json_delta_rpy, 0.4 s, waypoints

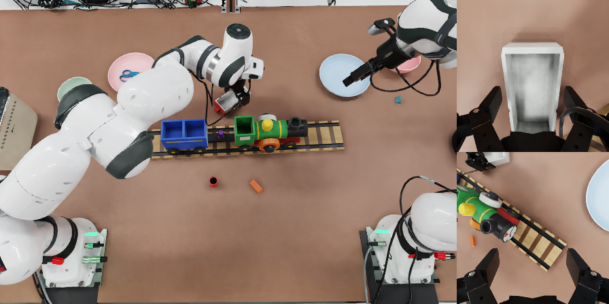R 444 -362 242, -1 45 -89, 52 -76 -39, 83. L 522 -2 19, -1 3 -100, -80 -60 -1, 83. Camera -94 16 1035, 36 1 -93, -1 -100 -1

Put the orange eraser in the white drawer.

{"right": {"position": {"x": -0.2, "y": -0.1, "z": 0.2}, "rotation": {"roll": 0.0, "pitch": -0.1, "yaw": 0.0}}, "left": {"position": {"x": -12.6, "y": -2.4, "z": 66.0}, "rotation": {"roll": 0.1, "pitch": 0.2, "yaw": -5.0}}}
